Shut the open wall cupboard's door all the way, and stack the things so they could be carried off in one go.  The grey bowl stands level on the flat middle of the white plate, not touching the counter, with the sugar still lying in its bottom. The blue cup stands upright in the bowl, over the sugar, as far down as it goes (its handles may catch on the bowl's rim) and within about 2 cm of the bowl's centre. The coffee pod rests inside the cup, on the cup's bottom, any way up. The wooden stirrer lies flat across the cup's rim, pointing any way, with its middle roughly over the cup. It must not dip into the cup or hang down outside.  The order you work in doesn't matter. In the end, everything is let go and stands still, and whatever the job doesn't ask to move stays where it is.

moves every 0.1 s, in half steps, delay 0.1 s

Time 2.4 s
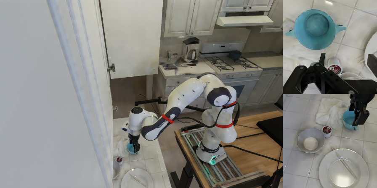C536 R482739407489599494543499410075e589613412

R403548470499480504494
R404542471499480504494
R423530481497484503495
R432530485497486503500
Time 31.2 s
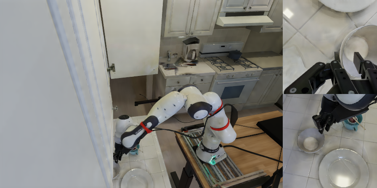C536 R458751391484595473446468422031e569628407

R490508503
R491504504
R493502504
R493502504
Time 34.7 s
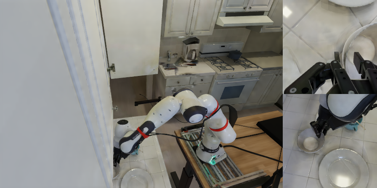C536 R455760390482595474446468422031e564633406

hold
R502502501500500500469
R502502501500500500469
R502502501500500500471
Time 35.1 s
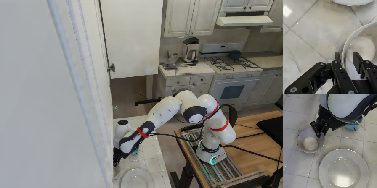C536 R455760390482595474446468422019e563633406

R502502501500500500481
R502500501500500500492
R502500499
hold
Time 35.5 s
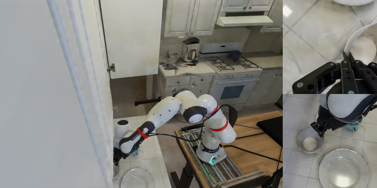C536 R455760391482595474446468422004e564633406

R506472500
R508444500
R527418493
R546396488
R577412478
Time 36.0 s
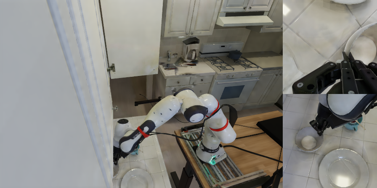C536 R454754390479594473447466422004e566630406

R602436471500500494497
R618462467502500493497
R620476469502500493497
R614480470503502495497
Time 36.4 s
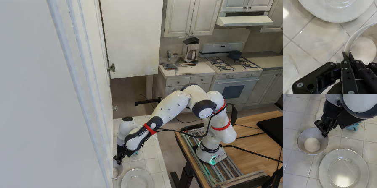C536 R465748384481594472447466422004e575623406

R610480469
R607478466
R607476466
R604478464
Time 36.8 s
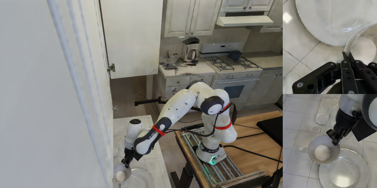C536 R478748379482595473447467422004e582618405

R602478465
R579478477
R569486480
R558494485
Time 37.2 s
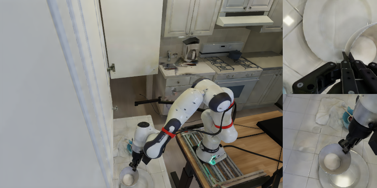C536 R489748374483595473447468421004e588615405

R554500484
R545500484
R538500486
R530498488
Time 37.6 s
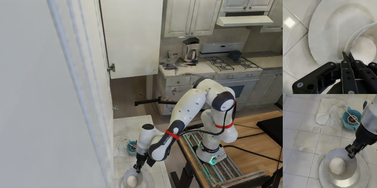C536 R495751372483595474447468422004e590614405

R525498491
R521498493
R519500493
R516500492
